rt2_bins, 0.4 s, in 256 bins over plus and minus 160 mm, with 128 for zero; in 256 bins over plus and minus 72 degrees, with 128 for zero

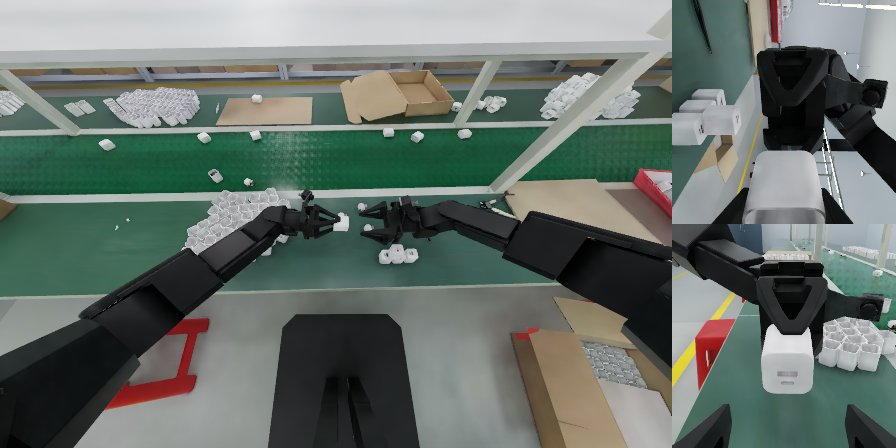R 476 -52 155, 0 100 -4, 100 0 0, 59. L 480 25 155, -3 -100 -3, -1 -3 100, 34. Base. Camera 216 24 602, 50 0 -86, 0 -100 -1

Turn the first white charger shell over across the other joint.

0 128 127 132 132 127 128 103 129 126 130 125 129 130 183 128 128 128
